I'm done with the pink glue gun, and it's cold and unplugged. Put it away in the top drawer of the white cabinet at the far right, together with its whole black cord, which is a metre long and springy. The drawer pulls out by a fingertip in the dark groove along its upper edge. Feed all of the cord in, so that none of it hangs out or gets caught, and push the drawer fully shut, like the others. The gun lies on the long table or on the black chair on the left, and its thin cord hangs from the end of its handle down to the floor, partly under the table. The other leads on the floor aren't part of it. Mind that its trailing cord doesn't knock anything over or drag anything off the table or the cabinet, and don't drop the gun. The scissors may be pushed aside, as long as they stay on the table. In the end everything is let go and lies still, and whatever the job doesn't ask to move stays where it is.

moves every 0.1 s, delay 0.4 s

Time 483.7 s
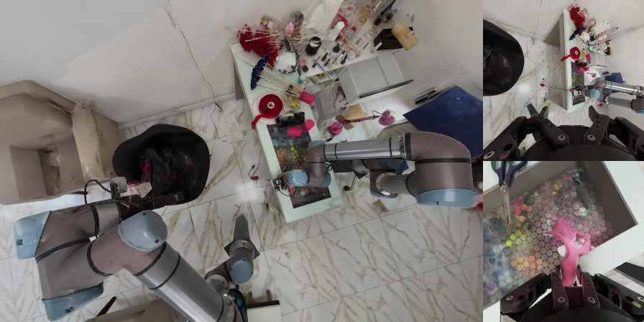C584 R569775250500600500480500402038 L450647233556582514579442520088

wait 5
R496476499
R493453498500499500490
R489430498501496503490
R485414497501493507490
R488429498501493507490
R487425498501489511490
R487422498502486515490
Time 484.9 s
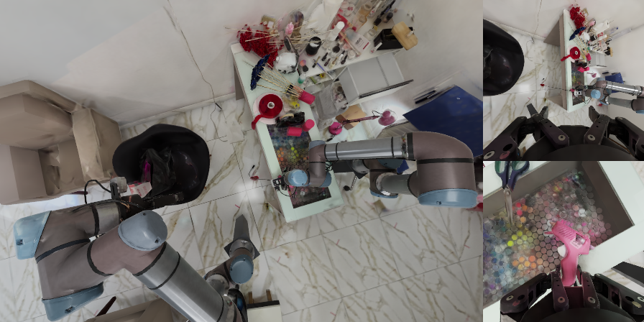C584 R568770250500600500480500402038 L450647233556582514579442520088

R486414498503482519490
R489430498503485516490
R488426498504484518490
R488422498505483519490
